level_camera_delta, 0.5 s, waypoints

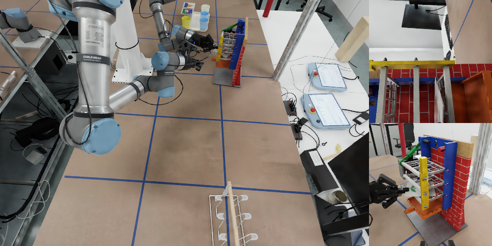R 88 696 885, 61 50 61, 70 0 -71, 32. L 216 784 1149, 85 8 -52, -6 100 4, 2. Camera 972, 1 82 58, 100 -1 0

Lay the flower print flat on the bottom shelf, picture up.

R500500500501500500501 L500505498500500500532
